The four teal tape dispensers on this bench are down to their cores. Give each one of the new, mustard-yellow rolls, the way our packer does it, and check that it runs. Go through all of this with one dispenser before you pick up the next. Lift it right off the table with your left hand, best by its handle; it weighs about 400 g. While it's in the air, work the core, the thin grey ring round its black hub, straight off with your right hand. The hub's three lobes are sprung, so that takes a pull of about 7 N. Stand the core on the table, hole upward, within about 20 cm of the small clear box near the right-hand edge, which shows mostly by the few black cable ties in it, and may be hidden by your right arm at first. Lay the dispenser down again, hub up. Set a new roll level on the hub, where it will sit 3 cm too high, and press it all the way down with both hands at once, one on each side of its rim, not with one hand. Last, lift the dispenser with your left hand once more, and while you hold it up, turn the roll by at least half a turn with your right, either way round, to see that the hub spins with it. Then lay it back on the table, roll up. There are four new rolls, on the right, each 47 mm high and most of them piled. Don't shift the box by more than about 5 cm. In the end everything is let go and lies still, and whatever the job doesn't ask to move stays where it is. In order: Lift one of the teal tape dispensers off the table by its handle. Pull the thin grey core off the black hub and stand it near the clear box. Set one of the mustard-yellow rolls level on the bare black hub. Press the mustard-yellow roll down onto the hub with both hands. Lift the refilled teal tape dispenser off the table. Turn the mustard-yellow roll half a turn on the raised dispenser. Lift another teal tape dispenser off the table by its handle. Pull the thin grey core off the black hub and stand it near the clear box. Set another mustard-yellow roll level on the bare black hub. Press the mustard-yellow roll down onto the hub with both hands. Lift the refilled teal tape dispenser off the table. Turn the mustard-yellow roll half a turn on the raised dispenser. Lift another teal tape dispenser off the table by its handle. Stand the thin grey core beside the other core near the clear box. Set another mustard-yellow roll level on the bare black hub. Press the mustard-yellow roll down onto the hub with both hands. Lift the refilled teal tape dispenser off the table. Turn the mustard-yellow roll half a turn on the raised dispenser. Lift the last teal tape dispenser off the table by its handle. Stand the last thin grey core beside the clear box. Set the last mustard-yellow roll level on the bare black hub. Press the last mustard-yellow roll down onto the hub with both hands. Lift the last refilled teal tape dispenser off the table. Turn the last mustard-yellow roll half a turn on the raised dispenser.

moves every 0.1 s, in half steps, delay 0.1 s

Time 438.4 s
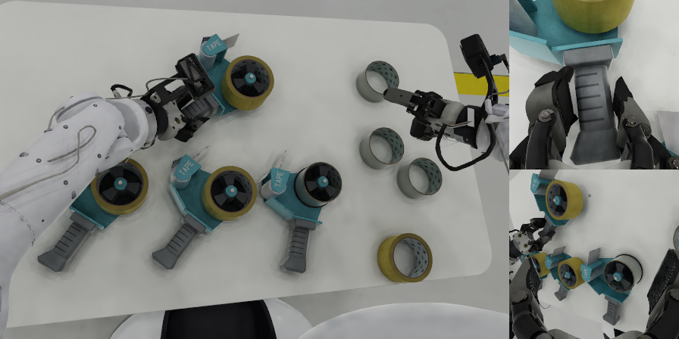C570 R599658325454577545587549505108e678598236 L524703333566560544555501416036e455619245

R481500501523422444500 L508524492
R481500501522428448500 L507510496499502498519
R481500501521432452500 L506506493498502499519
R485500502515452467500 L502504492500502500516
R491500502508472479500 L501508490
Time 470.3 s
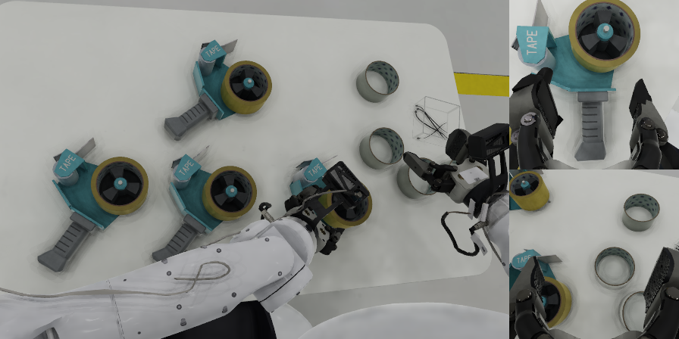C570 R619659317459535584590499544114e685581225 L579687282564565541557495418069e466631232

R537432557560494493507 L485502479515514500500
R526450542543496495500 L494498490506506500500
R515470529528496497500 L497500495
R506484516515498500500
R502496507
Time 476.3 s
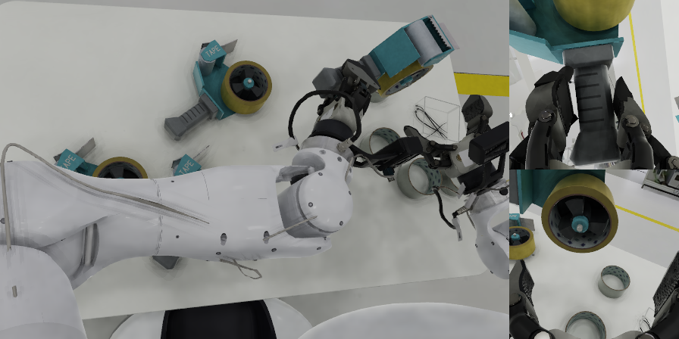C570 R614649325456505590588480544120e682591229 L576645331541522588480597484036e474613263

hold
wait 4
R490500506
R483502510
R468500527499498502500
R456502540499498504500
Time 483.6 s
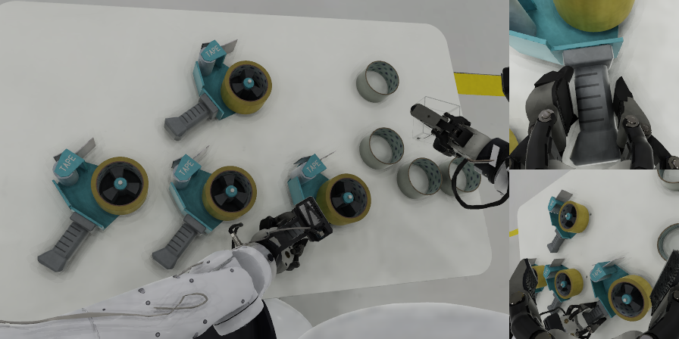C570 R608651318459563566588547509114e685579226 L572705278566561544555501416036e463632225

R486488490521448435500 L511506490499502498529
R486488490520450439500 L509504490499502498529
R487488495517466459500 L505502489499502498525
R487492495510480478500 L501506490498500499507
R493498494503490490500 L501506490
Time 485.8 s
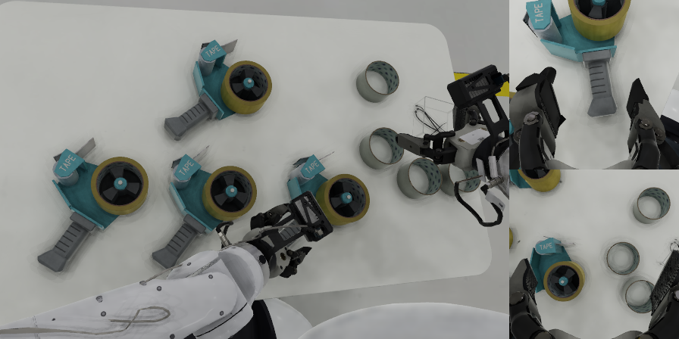C570 R605649316467571562588500547114e684582227 L564684276567560543554500416064e450624224

L497496505
L497496505
L499496504
L499496504
L499498504
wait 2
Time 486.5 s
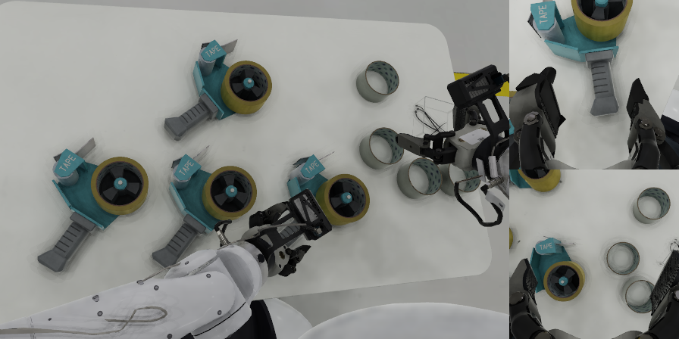C570 R605649316467571562588500547114e684582227 L564684276567560543554500416064e449624224

hold
hold
hold
hold
hold
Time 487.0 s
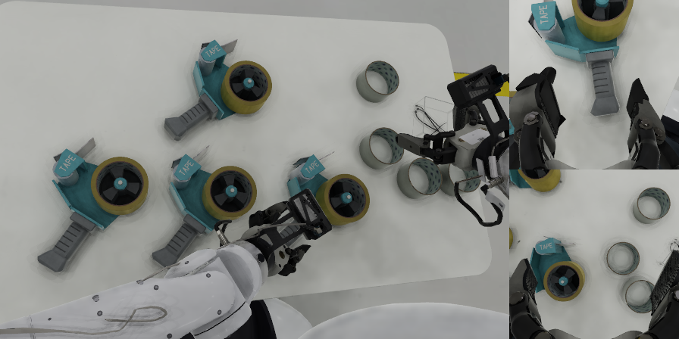C570 R605649316467571562588500547114e684582227 L564684276567560543554500416064e449624224

hold
hold
hold
hold
hold
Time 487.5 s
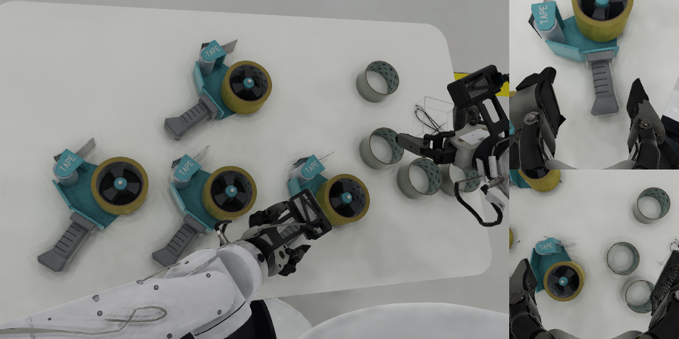C570 R605649316467571562588500547114e684582227 L564684276567560543554500416064e449624224

hold
hold
hold
hold
hold
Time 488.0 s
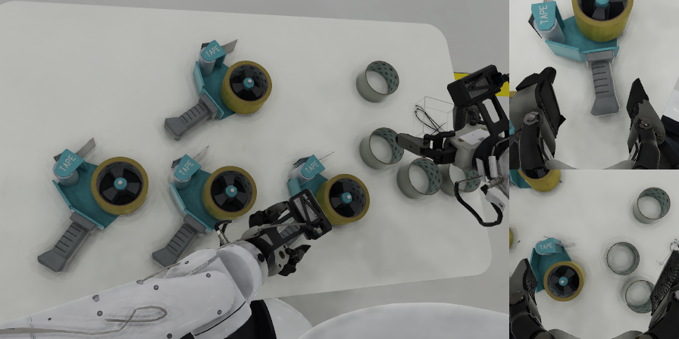C570 R605649316467571562588500547114e684582227 L564684276567560543554500416064e449624224

done
